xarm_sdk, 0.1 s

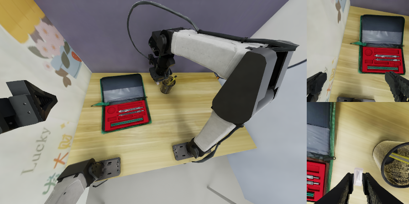R 383 -110 135, 17 2 -99, 22 -97 2, 12. L 176 247 334, 61 6 -79, 10 -100 0, 81. Camera 53 13 518, 44 -17 -88, -18 -98 9
right.set_servo_cartesian([382.7, -109.7, 134.6, 179.0, -9.6, 13.1])
right.set_gripper_position(121)
left.set_servo_cartesian([176.3, 247.3, 334.3, 179.7, -37.8, 5.7])
left.set_gripper_position(850)

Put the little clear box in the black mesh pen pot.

right.set_servo_cartesian([384.8, -137.3, 146.4, 178.5, -9.3, 17.5])
right.set_gripper_position(85)
left.set_servo_cartesian([176.2, 247.3, 334.2, 179.7, -37.7, 5.6])
